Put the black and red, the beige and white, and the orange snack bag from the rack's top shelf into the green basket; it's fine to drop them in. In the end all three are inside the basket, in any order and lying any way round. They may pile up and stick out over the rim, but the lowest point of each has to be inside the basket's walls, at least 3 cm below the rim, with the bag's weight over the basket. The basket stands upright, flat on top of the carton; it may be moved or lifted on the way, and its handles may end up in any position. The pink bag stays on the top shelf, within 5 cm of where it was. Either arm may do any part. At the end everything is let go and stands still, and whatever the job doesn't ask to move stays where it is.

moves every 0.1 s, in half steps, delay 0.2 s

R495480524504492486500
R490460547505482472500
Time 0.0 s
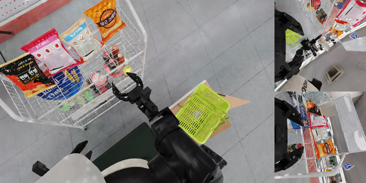C577 R471725325434509574574522564094e561677220 L449708241564497577542418461094e459680136

R489438562510478469500e572470585
R487440558510478469500e563468593
R485442557509478467500
R484438560510478469500
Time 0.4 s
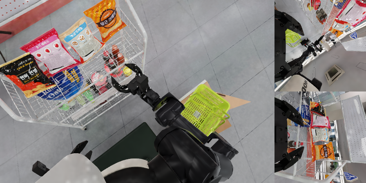C577 R469718335427523565567503574094e570673232 L449708241564497577542418461094e459680136

R485436562511478468500
R485438562510478469500
R482436561510478469500
R485438562510480469500
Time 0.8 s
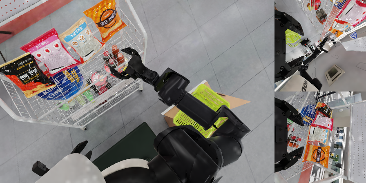C577 R466709346425538554553485584094e576665252 L449708241564497577542418461094e459680136

R483438563510478469500
R482440561510478469500
R486444564510480469500
R487448561510480469500
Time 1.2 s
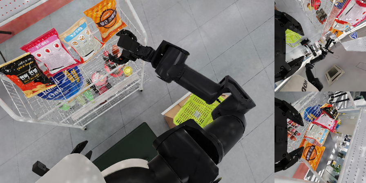C577 R464698358428553545534470589094e575654273 L449708241564497577542418461094e459680136

R487456561510480466500
R487464558509480467500
R486474556510480469500
R488482555510480469500
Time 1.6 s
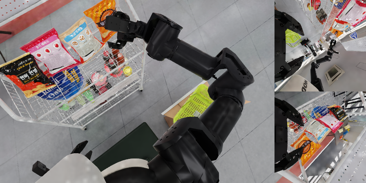C577 R462691369437568537510460591094e567644290 L449708241564497577542418461094e459680136

R485490550507478468500
R485494550507480468500
R487496549508480470500
R486496547507480468500
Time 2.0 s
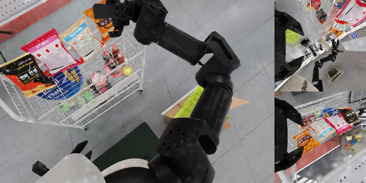C577 R460690379450580533486455588094e555638299 L449708241564497577542418461094e459680136

R490498547507480468500
R487496542507482473500
R495496531505490481500
R493496525504492486500
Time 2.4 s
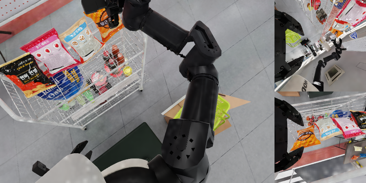C577 R459690388464588530463457582094e542635305 L449708241564497577542418461094e459680136

R497500523504490486500
R497500518504492486500
R496500516502494487500
R495498515501494490500
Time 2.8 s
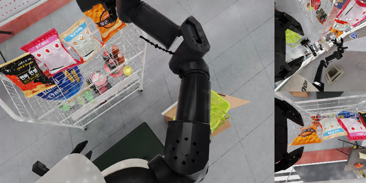C577 R458690392471591531453459578094e534632307 L449708241564497577542418461094e459680136

R498498513500496493500
R500498512502496492500
R498500513502494492500
R497500506501496495500
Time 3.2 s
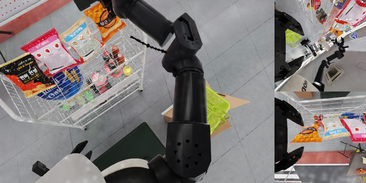C577 R457690395476592530448461576094e528630308 L449708241564497577542418461094e459680136

R500500504
hold
hold
hold
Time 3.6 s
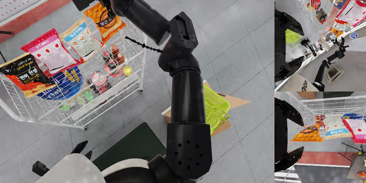C577 R457691396478593530446462575094e526629308 L449708241564497577542418461094e459680136

hold
R496522505500502500500
R492546509500506500500
R492558507499506498500
R496560505497506499500
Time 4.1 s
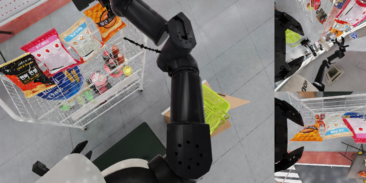C577 R456694397478592532447461576094e524630308 L449708241564497577542418461094e459680136

R512530484494504497490
R526506462489502493490
R523484464489500493476
R517478469489500493479
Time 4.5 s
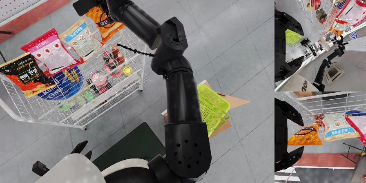C577 R458700394482594528448467579089e521632307 L449708241564497577542418461094e459680136

R514472476489500493468
R512470481489500493476
R511476487490500494468
R507480489491500496477
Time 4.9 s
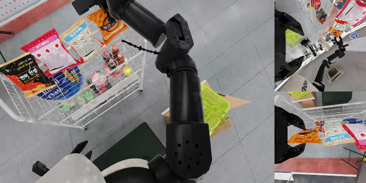C577 R461696388488597520447477581057e523630308 L449708241564497577542418461094e459680136

R506484490491500496468
R502484492493500495477
R501484497495500496473
R498486501497500499479
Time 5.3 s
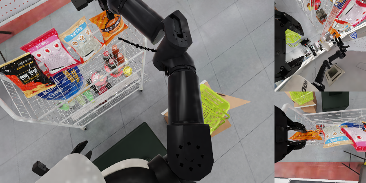C577 R463692386491599513446484583027e521627309 L449708241564497577542418461094e459680136

R502486499497500499480
R502484496500500500488
R503464482500500500490
R508448470500500500490
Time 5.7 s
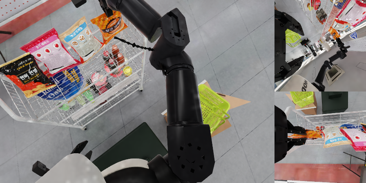C577 R463688385493599512446486583011e521625309 L449708241564497577542418461094e459680136

R506450471501500502490
R505460472
R506464474e534478503
R506462474e532472503
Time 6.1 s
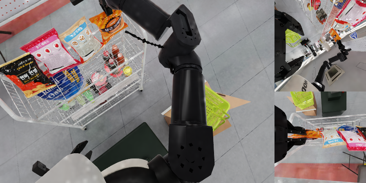C577 R465680380492599512446486583011e527623309 L449708241564497577542418461094e459680136

R506472487
R500490496
hold
hold
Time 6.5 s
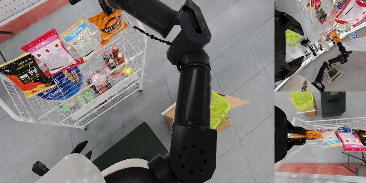C577 R465675377492599512446486583010e534621309 L449708241564497577542418461094e459680136

hold
R515502475498502501490
R532506451497504502490
R539512440497504502490
R538512438497502502490
R537510437497502502490e569490483
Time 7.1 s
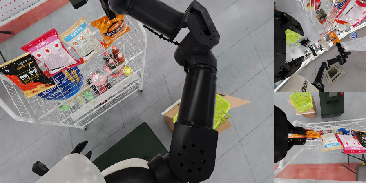C577 R470676369491599511449486585010e541621308 L449708241564497577542418461094e459680136

R538510438497504502490e566484482
R539508440497504502490
R539508440
R539510440497504502490
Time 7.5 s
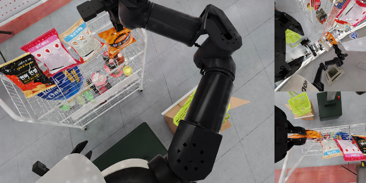C577 R478678356489599508451488587010e554620305 L449708241564497577542418461094e459680136

R538510438498504504490
R539508440498504504490
R544510440497504502490
R547512445498506501490
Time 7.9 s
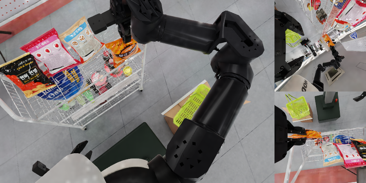C577 R486679344487599506454489588010e566618299 L449708241564497577542418461094e459680136

R552512449498508501490
R555512454498510501490
R558514460498510501490
R560516463498512501490
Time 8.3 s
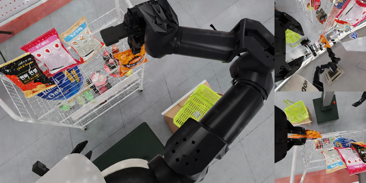C577 R497682333486599505461489591010e577612291 L449708241564497577542418461094e459680136

R564516467499514498490
R567518473499514498490
R568520477499514498490
R569518483500516500490
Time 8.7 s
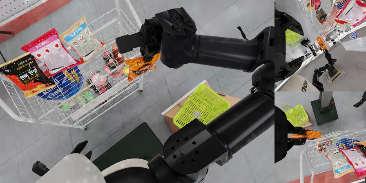C577 R508685327486599506469490595010e585606282 L449708241564497577542418461094e459680136

R568518486500516500490
R571518487500516500490
R567518484500516500490
R570518485499518498490
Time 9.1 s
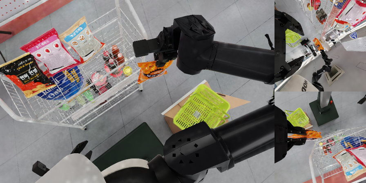C577 R522689324486599508480490597010e592601271 L449708241564497577542418461094e459680136

R567520484499518498490
R567520484500516500491e512468449
R567518484500516500490e510466450
R574520485499518498491
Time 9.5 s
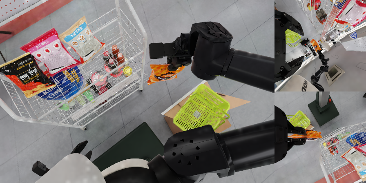C577 R535693322487599510492489599010e596596261 L449708241564497577542418461094e459680136

R572522484499518498491
R572520484499518498491
R570520485500518500491
R571520487500518500491
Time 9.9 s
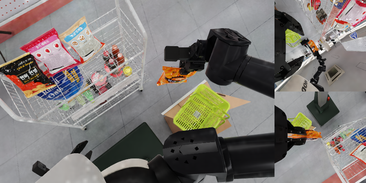C577 R550697319489599511504490599010e598592251 L449708241564497577542418461094e459680136

R570520485500518500491
R570518485500518500491
R570518485500518500491
R571518487500518500491e497484479
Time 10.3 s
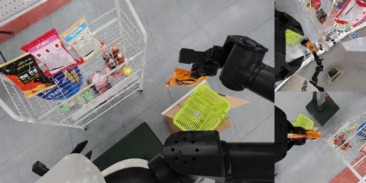C577 R564701316491599512516489598010e599589244 L449708241564497577542418461094e459680136

R571520487500516500491e496484481
R573520483499516498491
R573520483499518498491
R571518487499518498491
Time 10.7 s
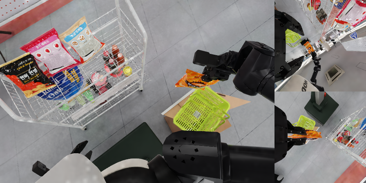C577 R578704313492599513528489595010e598588239 L449708241564497577542418461094e459680136

R571518487500518500491
R569518488502518499491
R571520487502518499491
R568520486500518500491
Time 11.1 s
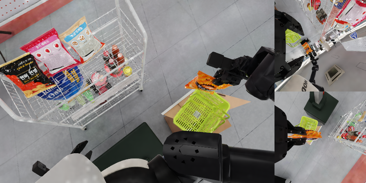C577 R592708311494599514539489591010e599588236 L449708241564497577542418461094e459680136

R570518485500518500491e502502499
R569518488500518500491e501502502
R573520483499518498491
R565518485500516500491
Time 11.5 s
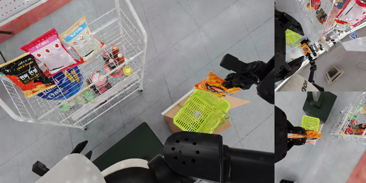C577 R607713308496599515552489585010e599591234 L449708241564497577542418461094e459680136

R554514489500514500491
R542512492500510500491
R532510495500508500491
R528508496500508500491
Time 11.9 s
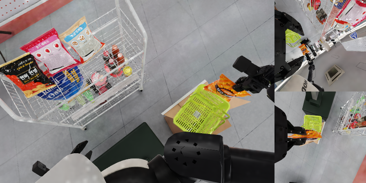C577 R617715306498599516559489580010e600592234 L449708241564497577542418461094e459680136

R521506497
R512504497
R511504498500502500491
R511504498500504500491
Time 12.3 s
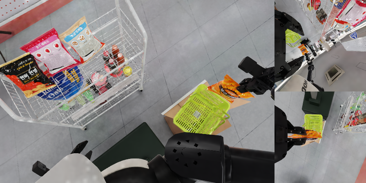C577 R622716305498599516562489578010e600594234 L449708241564497577542418461094e459680136

R512504497
R514504496500504500491
R514504496
R509502499
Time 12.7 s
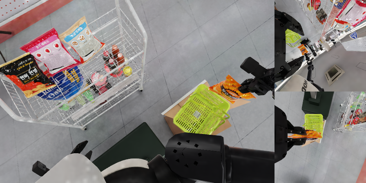C577 R624717304499599516563489576010e601595234 L449708241564497577542418461094e459680136

hold
hold
hold
hold
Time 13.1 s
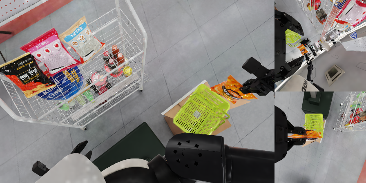C577 R625718304499599516564489576010e601597235 L449708241564497577542418461094e459680136

R500530500
R500560500
R496572498497500502491
R497572499
R498572501
R497572499499500503491
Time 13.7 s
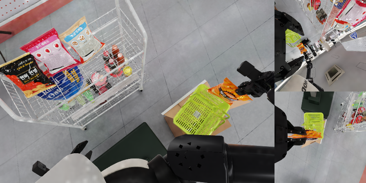C577 R625731304498599515564490576010e602603240 L449708241564497577542418461094e459680136

R497572499e496542541
R500572500498500501491e494544545
R501572495
R502572499497502502491
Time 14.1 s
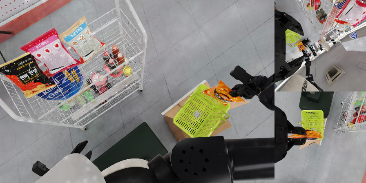C577 R625745304497599514563491577010e601613247 L449708241564497577542418461094e459680136

R498572501
R498570504
R497572502498500501491
R496572505
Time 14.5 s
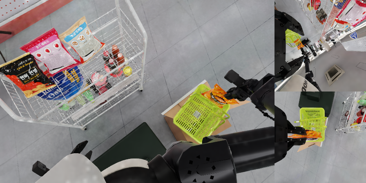C577 R625762303496599512564493577010e598628253 L449708241564497577542418461094e459680136

R492572507499500503491
R491574505e460606491
R494566506501500502514e452602493
R489558513503504505500
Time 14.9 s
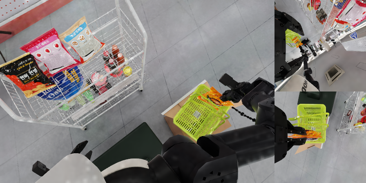C577 R626774303496599509562495578010e593642255 L449708241564497577542418461094e459680136

R492534514502502503524
R493518508503502501518
R495468496502502499518
R495426480500502500512
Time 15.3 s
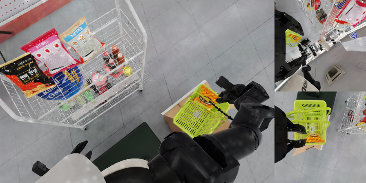C577 R624782305494599511563495577031e588651253 L449708241564497577542418461094e459680136

R496414470497496499513e566406430
R499430466495496499509e540434437
R494434482501502502518
R492434486500500500514
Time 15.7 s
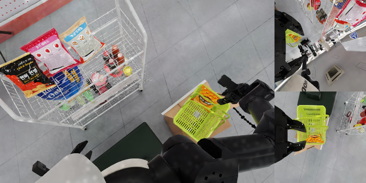C577 R622767301494599511564496577047e597637245 L449708241564497577542418461094e459680136

R498462485499500498510
R501488495
hold
hold
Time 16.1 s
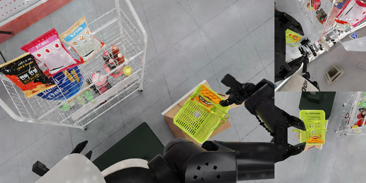C577 R622760299494599510563496577059e600629240 L449708241564497577542418461094e459680136

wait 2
R463474512502494499500
R423448526503486498500
R399434538503480501508
R402434534503482501508
R403434536504482500510
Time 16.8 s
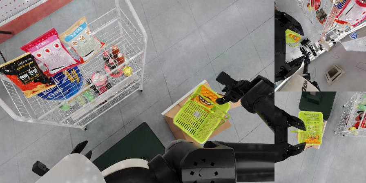C577 R610752303494599511558494582060e601623240 L449708241564497577542418461094e459680136

R400434535504482500506e503454517
R403436536503482501507e501456525
R402436534502480499505
R403436536503480498507
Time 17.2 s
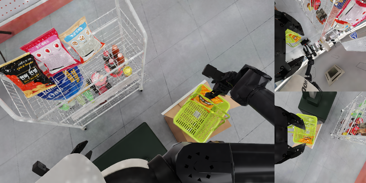C577 R590739311493599513547492588070e602615242 L449708241564497577542418461094e459680136

R398434536504480500505
R401434537503482501507
R401436537503482501505
R399436538504482500507e489484553
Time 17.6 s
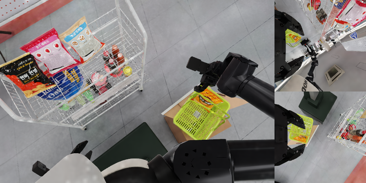C577 R571726318493599514536490593076e601611248 L449708241564497577542418461094e459680136

R397434537504482500505e485486557
R402434538503480498507
R401434537504480500505
R398434539505480501507
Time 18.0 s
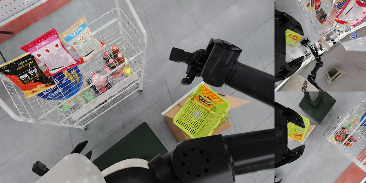C577 R551713325492599514524488596083e598609259 L449708241564497577542418461094e459680136

R398434539504480500505
R412448535504484500506
R426460531505486501500
R435470524503486501500
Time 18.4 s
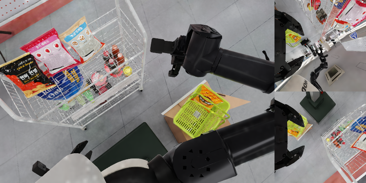C577 R532701332491598516512485598089e593610271 L449708241564497577542418461094e459680136

R434474526504486500500
R433480527504486500500
R433482527503484498500
R433488527503484498500
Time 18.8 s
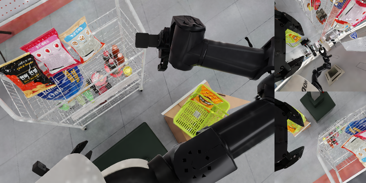C577 R519696336489598517502483599091e586611282 L449708241564497577542418461094e459680136

R432494526504484500500
R432500523503484501500
R432500523502484499500
R433502525503482498500
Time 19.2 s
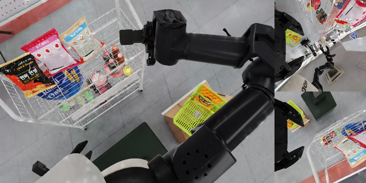C577 R505695342488598518491481598091e577612291 L449708241564497577542418461094e459680136

R432502523503482498500
R434502522502484499500
R433500525502484499500e453522530
R434500526503484498500e452524525
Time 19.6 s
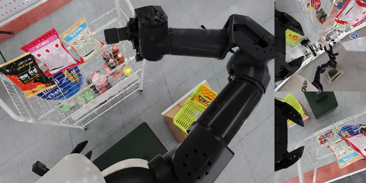C577 R491695347487597518478479595091e568614298 L449708241564497577542418461094e459680136

R431508521502482499500
R433506520502482499500
R435502524503484498500
R433500525504484500500
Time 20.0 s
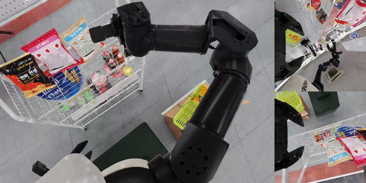C577 R476695352485597519465477591091e556617304 L449708241564497577542418461094e459680136

R433500525503484501500
R434500526502484499500
R434500526503484498500
R434500526503484498500
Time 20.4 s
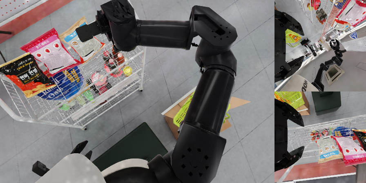C577 R464695357483597519455476586091e546618307 L449708241564497577542418461094e459680136

R434500526503484498500
R434500526504484500500
R434500526503484498500
R434500526503484498500
